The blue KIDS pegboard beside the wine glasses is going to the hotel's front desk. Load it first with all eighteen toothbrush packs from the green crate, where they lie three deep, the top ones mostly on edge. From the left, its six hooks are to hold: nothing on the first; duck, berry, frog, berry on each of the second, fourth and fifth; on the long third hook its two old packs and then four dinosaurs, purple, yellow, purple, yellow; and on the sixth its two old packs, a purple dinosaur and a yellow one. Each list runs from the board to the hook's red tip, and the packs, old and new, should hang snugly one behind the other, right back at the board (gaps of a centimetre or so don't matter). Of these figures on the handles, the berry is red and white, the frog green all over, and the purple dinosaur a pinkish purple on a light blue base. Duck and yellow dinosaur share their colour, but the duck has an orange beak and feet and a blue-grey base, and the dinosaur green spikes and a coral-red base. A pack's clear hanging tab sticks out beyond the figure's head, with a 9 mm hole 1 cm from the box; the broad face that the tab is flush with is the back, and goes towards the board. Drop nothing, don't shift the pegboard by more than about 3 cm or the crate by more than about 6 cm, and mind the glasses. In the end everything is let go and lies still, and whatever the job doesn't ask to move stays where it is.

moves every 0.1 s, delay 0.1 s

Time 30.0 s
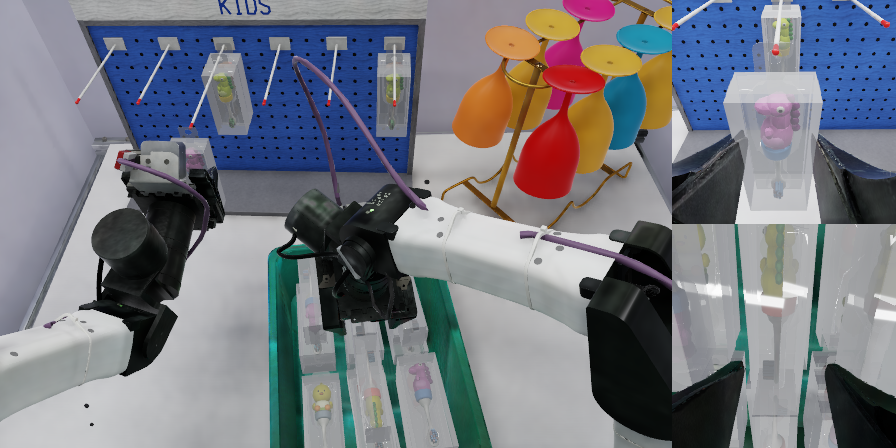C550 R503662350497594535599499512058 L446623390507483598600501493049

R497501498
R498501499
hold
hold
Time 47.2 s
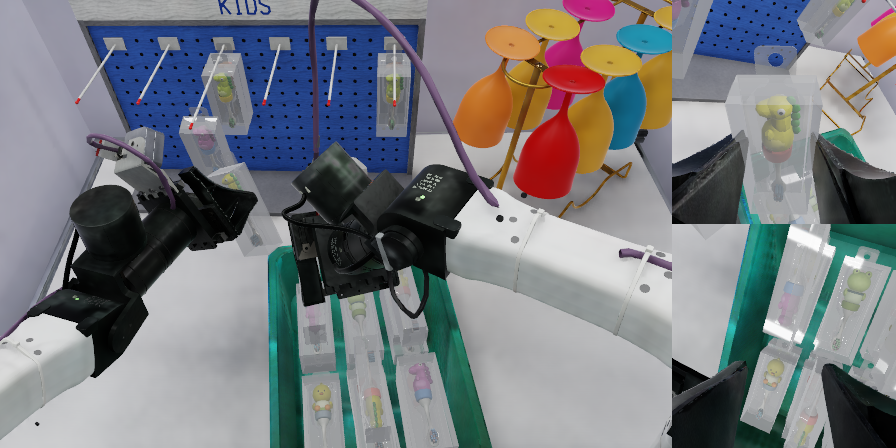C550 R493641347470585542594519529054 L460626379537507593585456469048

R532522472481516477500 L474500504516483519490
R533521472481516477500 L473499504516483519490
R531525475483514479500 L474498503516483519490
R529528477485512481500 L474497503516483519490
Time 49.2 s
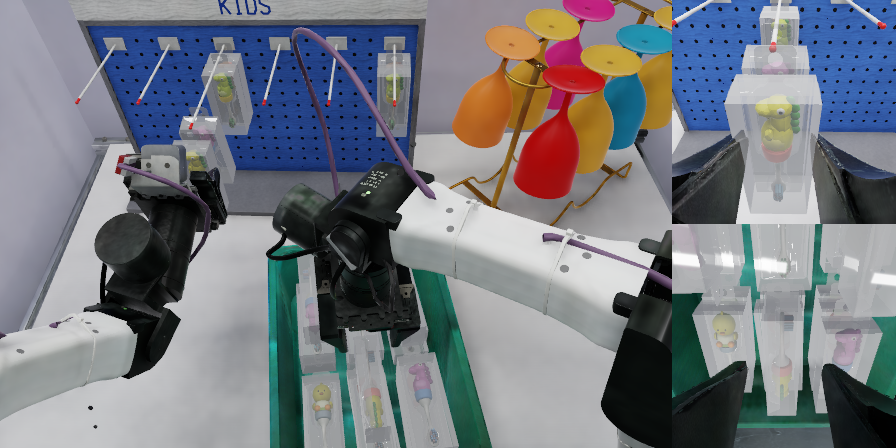C550 R503651337500597523600498508054 L447624390506482598600499493048

L498498502
L499499501
hold
hold
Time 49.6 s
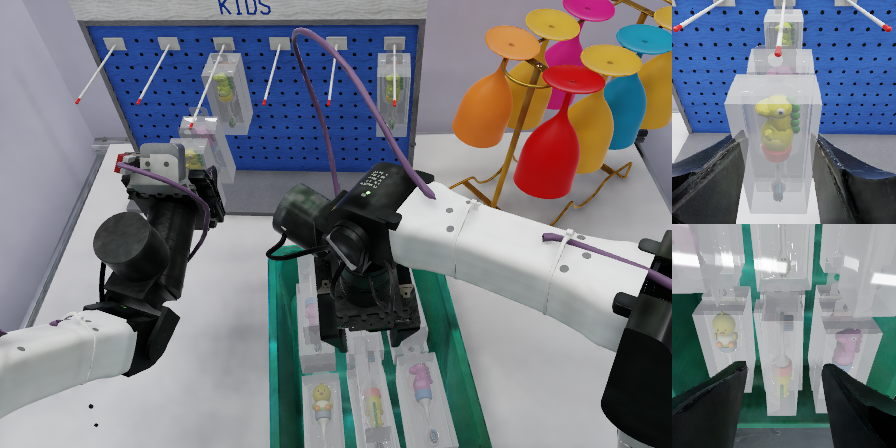C550 R503651337500597523600498508054 L446623390506481598600500494048

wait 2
R498509501500501501500 L501500503
R497516501500502502500 L501500505
R497517502 L501500505
R495517503501501503500 L501501503
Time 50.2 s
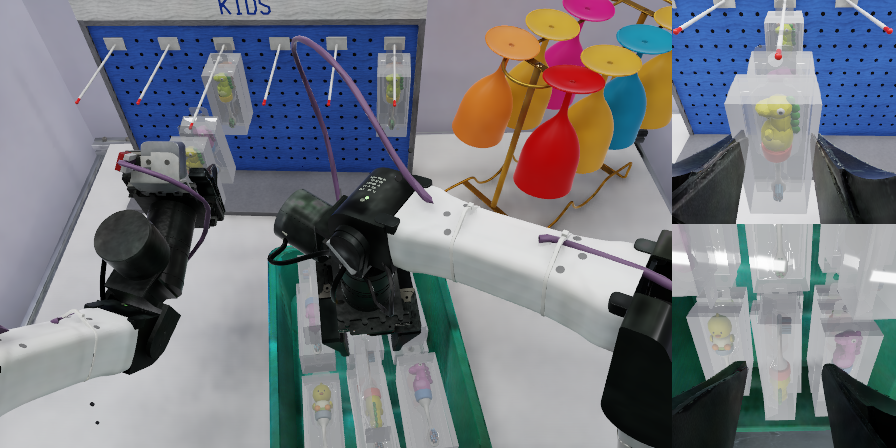C550 R504655336502598521600496507054 L446623392505481598600500495048

R493513504502501504500
R493514504502500504500
R494508503502500503500
R494506504502500503500
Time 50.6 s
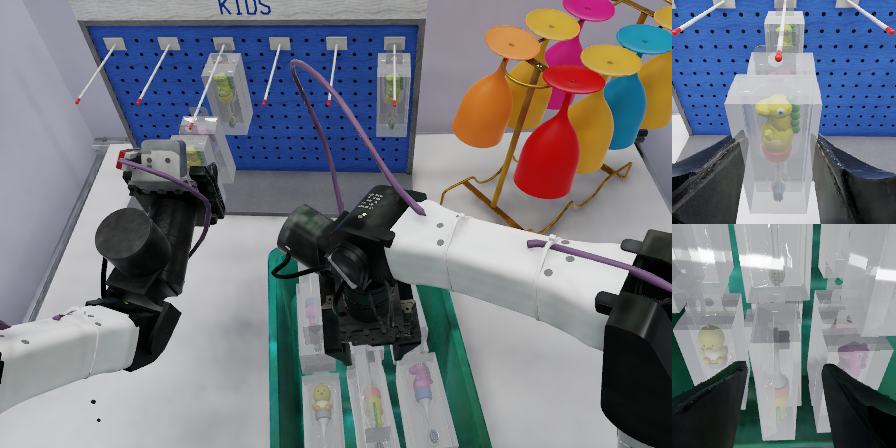C550 R504659336502598521600497507054 L446623392505481598600500494048

R495505503502500503500
R496508502
R498509501501500502500
R497508501
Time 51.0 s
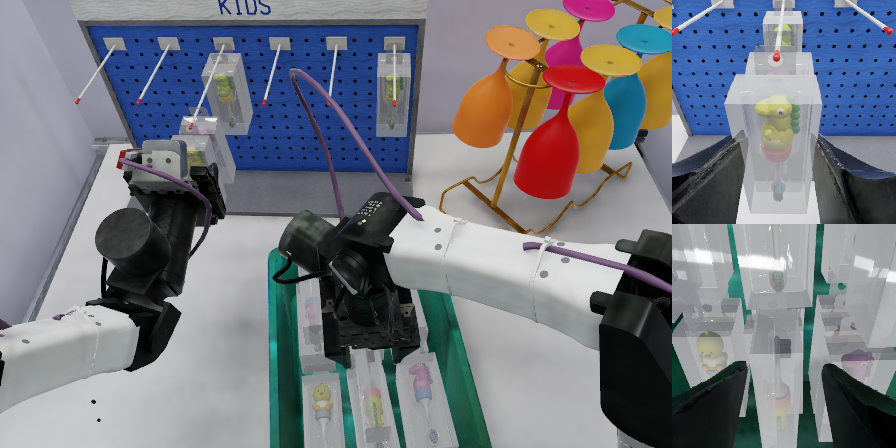C550 R504662336502598521600497507054 L446623392506481598600500494048

R496505502
R496502502
R495499503
R496499502
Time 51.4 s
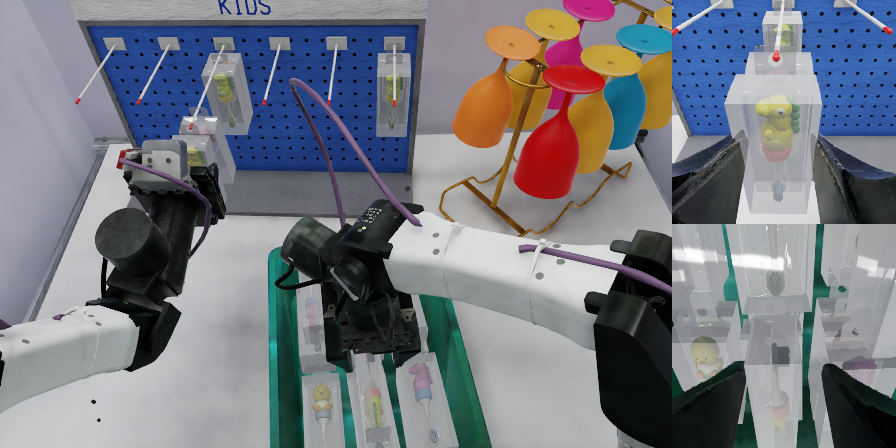C550 R504663336502598521600497507054 L446623392506481598600500494048

R496499502
R496499502
R497498501
R497497501
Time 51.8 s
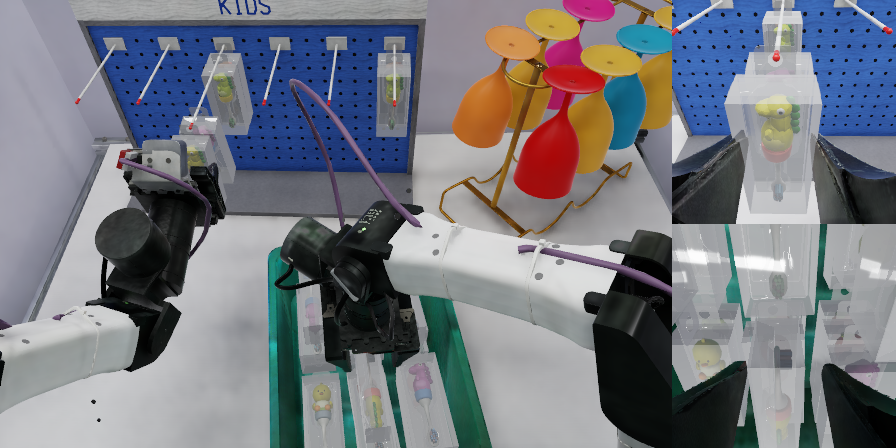C550 R503664337501598522600498507054 L446623392506481598600500494048

R499498500
R499497500
R500497500
R500497499
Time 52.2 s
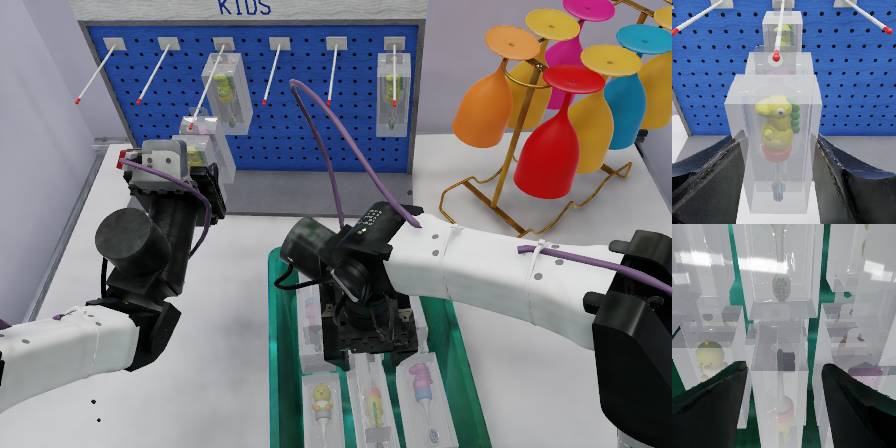C550 R503664337500597523600498507054 L446623392506481598600500494048

R500497500
R500497500
R500497500
R500497500
R500498500
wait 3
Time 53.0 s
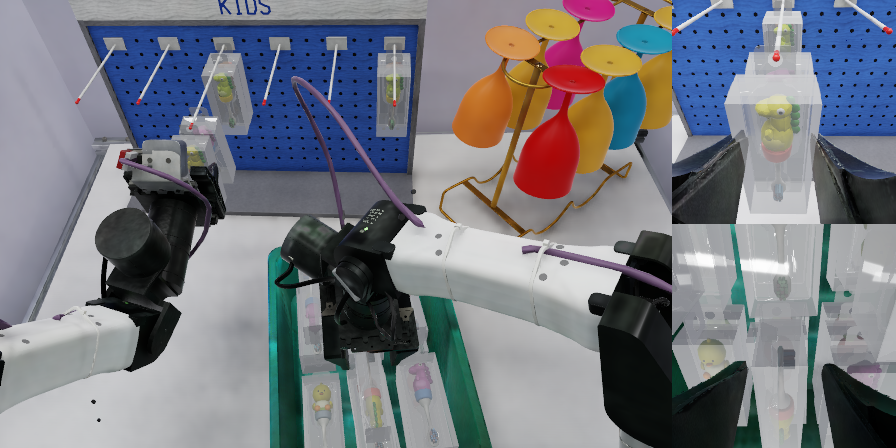C550 R503663337499597523600499507054 L446623392506481598600500494048

L500500503
L501500506
L501500506
L501497505
L501497503
L501497502
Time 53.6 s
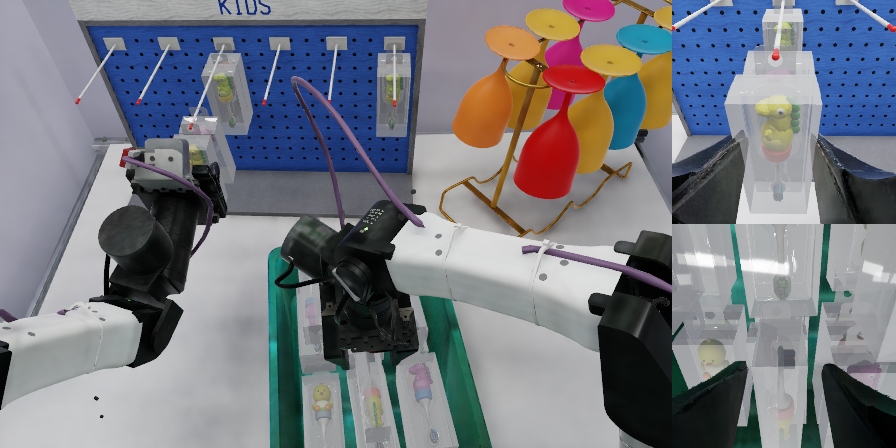C550 R503663337499597523600499507054 L446624393506481598600500494048

L501497502
L501497501
L501497501
hold
hold
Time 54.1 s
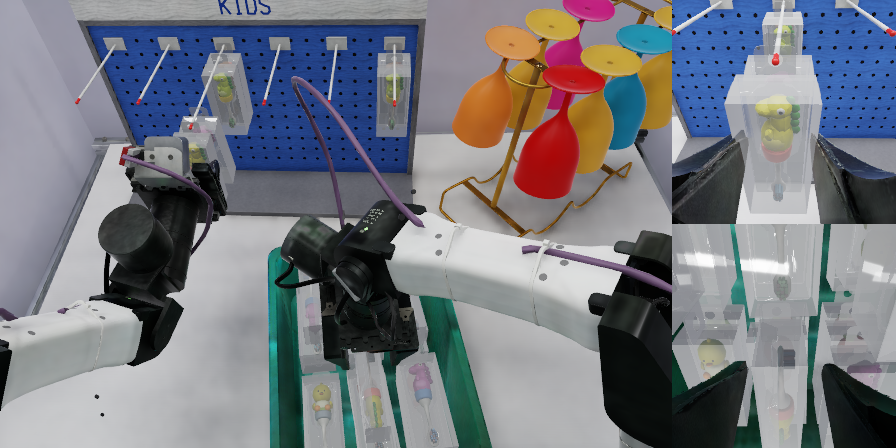C550 R503663337499597523600499507054 L446623393506481598600500494048

hold
hold
hold
hold
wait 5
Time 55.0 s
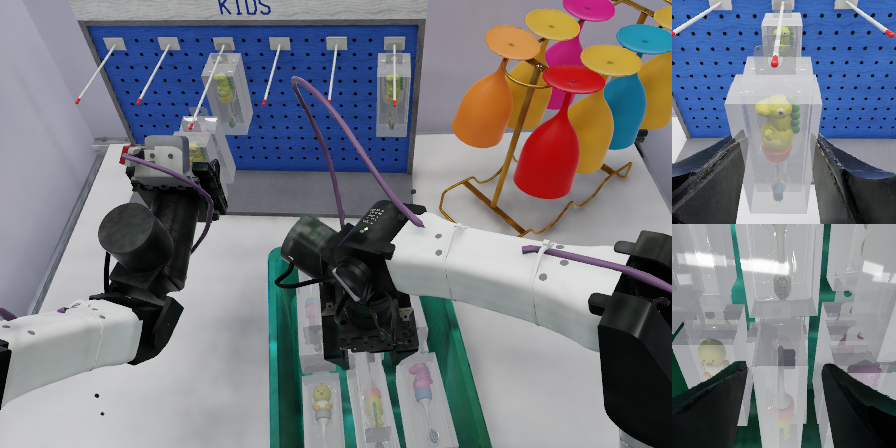C550 R503663337499597523600499507054 L447623393506481598600500494048

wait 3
L500499504
L500499508
L501500513
L501502516
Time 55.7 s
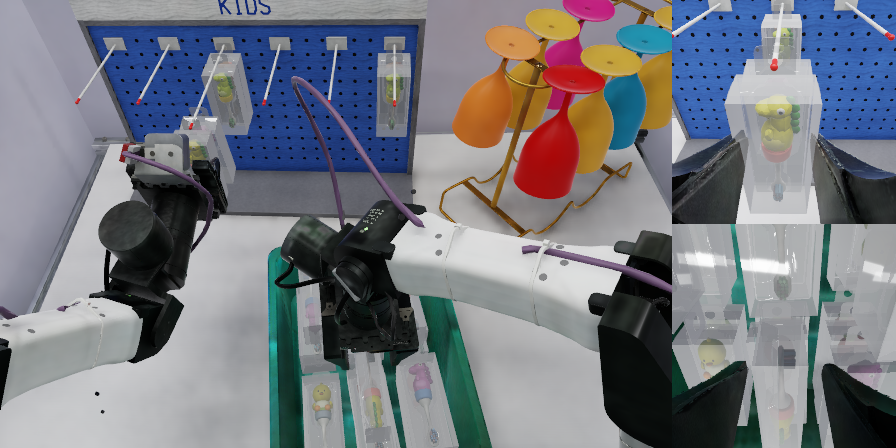C550 R503663337499597523600499507054 L447623395506481598600500494048

L501502515
L500501513
L499500511
L500500511
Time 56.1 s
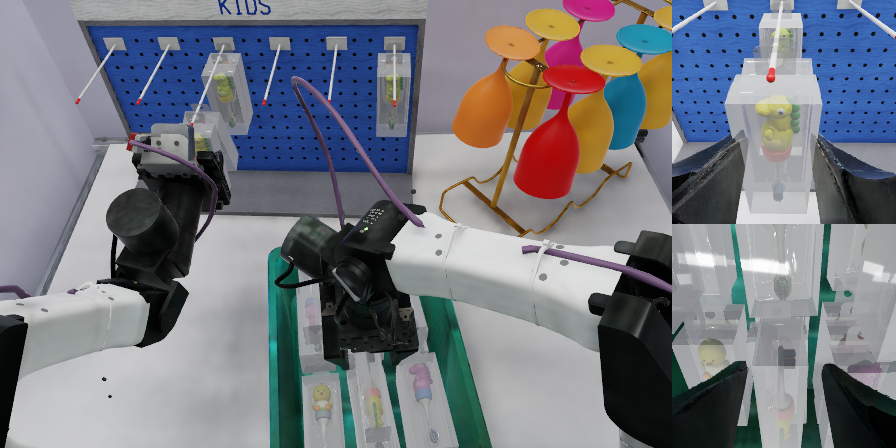C550 R503663337499597523600499507054 L447623399506482598600500494048

L500500511
L500500510
L500499507
L499499504
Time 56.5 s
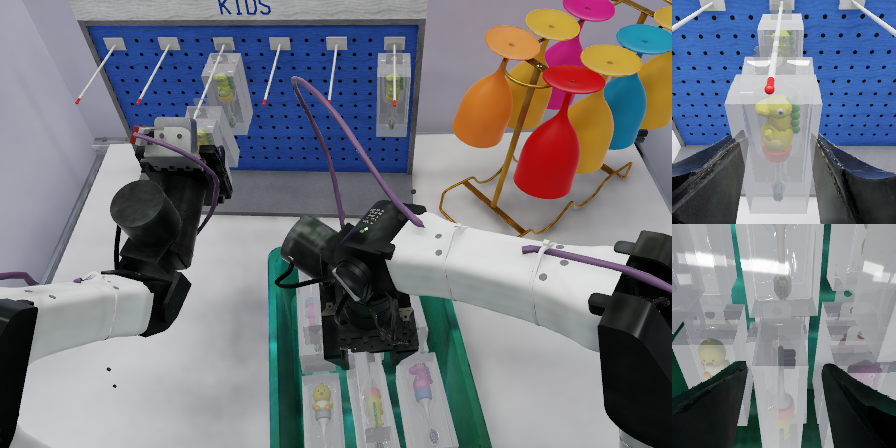C550 R503663337499597523600499507054 L447624402506482598600501494048

L499498502
hold
hold
hold
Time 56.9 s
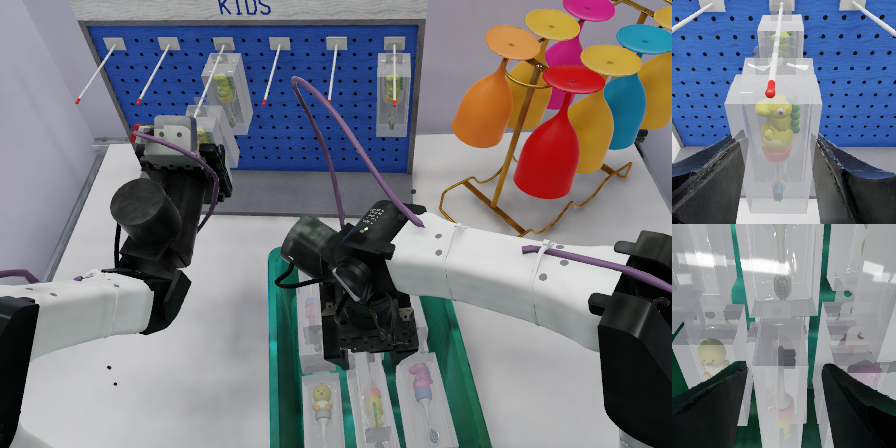C550 R503663337499597523600499507054 L447624402506482598600501494048

hold
L500498501
L500497500
L500497500
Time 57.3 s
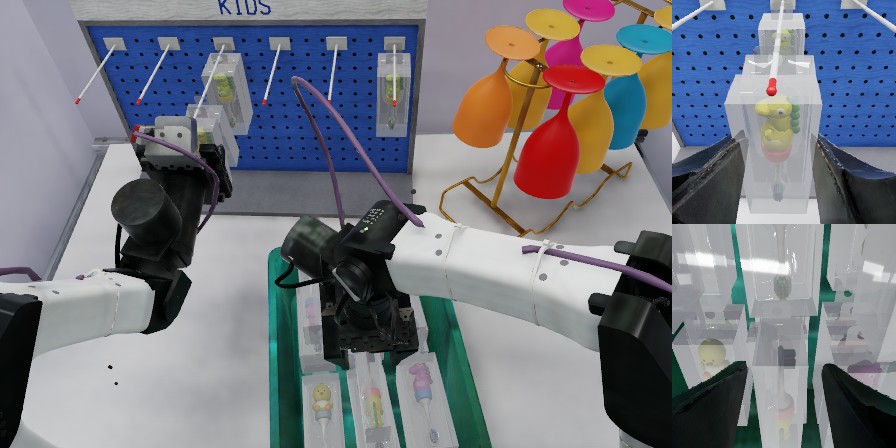C550 R503663337499597523600499507054 L447624402506482598600500494048

L500498499
hold
hold
hold
